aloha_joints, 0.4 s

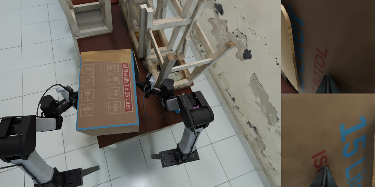R joints 4 115 41 62 -50 -2, 420 -147 289, 56 82 -14, 81 -57 -14, 0. L joints -2 118 40 61 48 1, 428 168 265, 61 -77 -19, -74 -64 20, 0. Camera 46 -36 1065, 37 -14 -92, -18 -98 7
[-0.042, 2.058, 0.703, 1.056, 0.835, 0.022, 0.00, 0.078, 2.011, 0.707, 1.078, -0.879, -0.037, 0.00]

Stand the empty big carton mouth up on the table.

[-0.034, 1.857, 0.501, 1.062, 1.121, 0.294, 0.00, 0.072, 1.872, 0.526, 1.060, -1.129, -0.297, 0.00]
